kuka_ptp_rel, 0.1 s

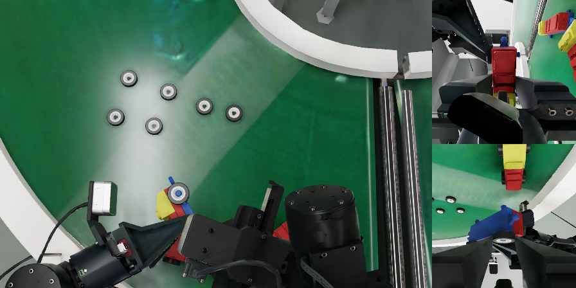R joints 27 105 85 -41 -36 -50, 349 34 161, 7 71 -70, -100 8 -1, 27. L joints -11 108 24 83 36 -91, 367 75 132, 68 -73 -1, -1 0 -100, 31. Camera 328 19 750, 24 6 -97, 24 -97 0

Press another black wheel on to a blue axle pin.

R: GRIP(16.2)
L: GRIP(17.0)
